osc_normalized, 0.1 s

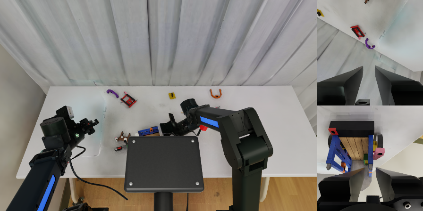R 310 -4 97, -19 71 -68, -96 -27 -2, 21. L 324 287 211, 75 -8 -65, -27 87 -42, 21. Camera 21 13 852, 52 1 -85, 2 -100 0

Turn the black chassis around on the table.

[0.058, -0.004, 0.066, 0.047, 0.018, 0.004, 0.34, 0.000, 0.000, 0.000, 0.000, 0.000, 0.000, 0.52]
